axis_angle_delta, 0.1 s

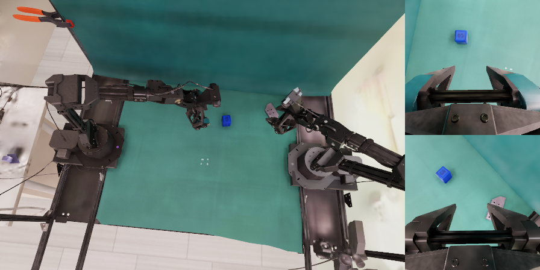R 167 -268 163, 46 52 -72, 78 -63 4, 61. L 125 9 175, 13 -48 -87, -97 -24 -2, 61. Camera -301 -4 1026, 37 2 -93, 10 -99 2

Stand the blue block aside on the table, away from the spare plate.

right position: 2.0 -0.7 -0.8; rotation: -0.56 0.55 -0.61 7.4
left position: 2.2 -3.0 -0.2; rotation: 0.95 0.25 0.20 4.7
